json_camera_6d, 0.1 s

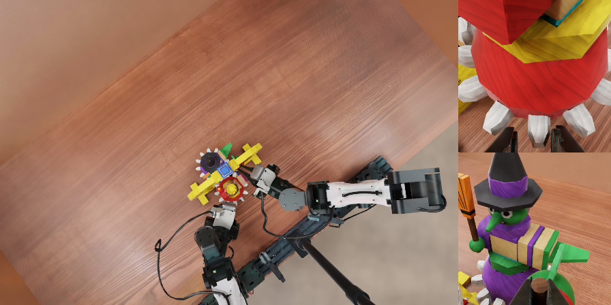R 41 48 1103, -84 -45 32, 49 -87 5, 8. L -9 169 1199, 18 -70 69, 97 22 -3, 19. Camera 1273, 0 -9 -100
{"right": {"position": [0.041, 0.048, 1.103], "rotation": [-0.250, -0.199, -0.947, 0.490, -0.870, 0.054], "gripper": 0.008}, "left": {"position": [-0.009, 0.169, 1.199], "rotation": [0.133, -0.679, -0.722, 0.974, 0.223, -0.030], "gripper": 0.019}}

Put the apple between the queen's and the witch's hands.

{"right": {"position": [0.041, 0.047, 1.101], "rotation": [-0.236, -0.198, -0.951, 0.490, -0.870, 0.059], "gripper": 0.000}, "left": {"position": [-0.009, 0.169, 1.199], "rotation": [0.133, -0.678, -0.723, 0.974, 0.223, -0.030], "gripper": 0.019}}
